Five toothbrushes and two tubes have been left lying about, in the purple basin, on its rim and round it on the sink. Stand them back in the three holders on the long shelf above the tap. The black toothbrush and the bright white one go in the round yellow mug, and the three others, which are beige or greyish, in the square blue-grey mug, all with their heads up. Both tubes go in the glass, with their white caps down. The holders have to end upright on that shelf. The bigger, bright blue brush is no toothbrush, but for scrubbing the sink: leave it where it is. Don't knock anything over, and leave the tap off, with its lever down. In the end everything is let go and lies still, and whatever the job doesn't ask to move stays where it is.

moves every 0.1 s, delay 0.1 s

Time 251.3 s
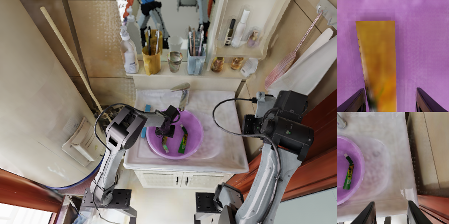C555 R567630333507578562599501487032 L491731372509597524597497477050

L492514490497500503500
L492512490497500502500
L493509491497500502500
L493509490497500502500
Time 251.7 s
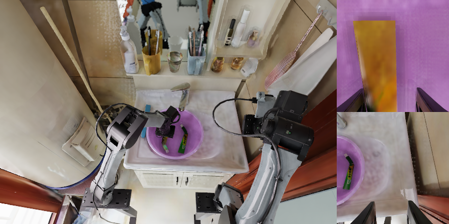C555 R567630333507578562599501487032 L491732372508597524597497477050

L493509490497500502500
L493509490497500502500
L493508491497500502500
L496505494
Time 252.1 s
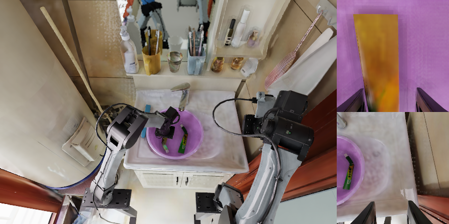C555 R567630333507578562599501487032 L491734371508597523597498477050

L498502497
L499501498
L499501498
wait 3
L500500499500500500495
L500500499500500500495
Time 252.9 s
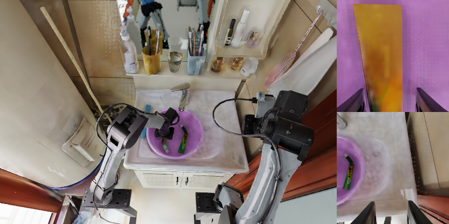C555 R567630333507578562599501487032 L490734370507597522597498477050

L500500499500500500490
L500499500500500500490
L500499500500500500490
L501499500500500500490
